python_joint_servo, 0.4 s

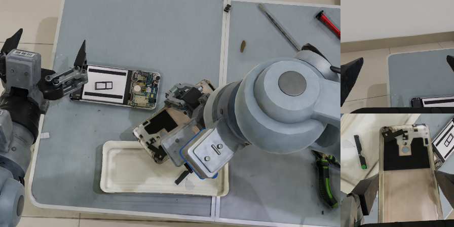R joints 8 49 -56 116 -14 -29 -63, 410 -1 102, 25 32 -92, 65 65 40, 71. L joints 78 -78 -31 -115 -10 24 5, 541 207 124, 95 -15 -27, -15 -99 0, 101. Camera 147 19 872, 34 0 -94, 3 -100 1
right.servo_j([0.137, 0.861, -0.985, 2.029, -0.250, -0.498, -1.103])
right.gripper.move(0.071)
left.servo_j([1.356, -1.368, -0.547, -2.008, -0.171, 0.426, 0.084])
left.gripper.move(0.101)

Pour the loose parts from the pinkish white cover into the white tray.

right.servo_j([0.117, 0.854, -1.082, 2.202, -0.580, -0.535, -1.078])
right.gripper.move(0.052)
